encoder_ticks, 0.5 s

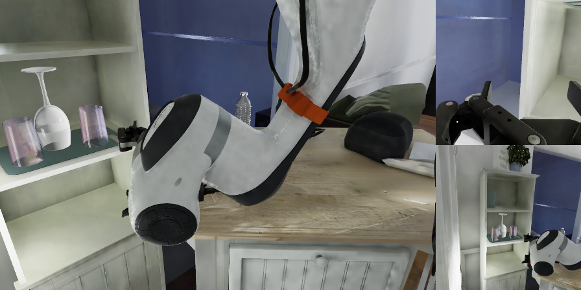R joints 23 7 13 -137 -106 98 146, 582 125 286, 81 -59 1, 59 81 0, 85. Camera 87 479 496, 61 -68 -40, -74 -67 0
2307,2123,2201,486,837,3163,3707,85

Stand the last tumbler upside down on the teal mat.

2312,2117,2195,487,843,3172,3696,85
